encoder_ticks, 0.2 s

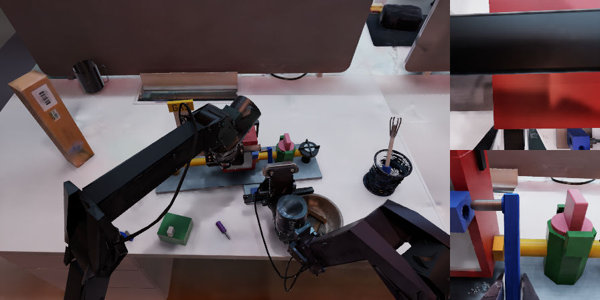R joints 35 115 43 66 27 2, 437 -71 82, 98 17 -13, 17 -98 1, 10. L joints -37 124 119 -64 -20 -41, 441 50 132, 45 6 -89, 14 -99 0, 12. Camera 0 1 707, 63 7 -77, 6 -100 -4
2450,3358,2536,2804,2357,2073,10,1625,3457,3405,1315,1822,1585,12

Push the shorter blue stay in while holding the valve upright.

2463,3361,2547,2789,2370,2079,0,1626,3457,3404,1328,1815,1590,8
